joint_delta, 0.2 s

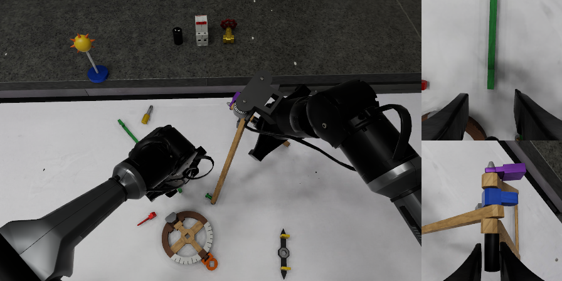R joints 26 94 -89 1 58 -28, 383 -137 235, 49 23 -84, 73 -63 26, 12. L joints -41 117 -90 9 64 -87, 331 45 84, 15 10 -98, 66 -75 2, 39. Camera 91 -23 710, 48 -2 -88, -5 -100 0

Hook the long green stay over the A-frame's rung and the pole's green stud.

R500500500500500500488 L489505503500499498499
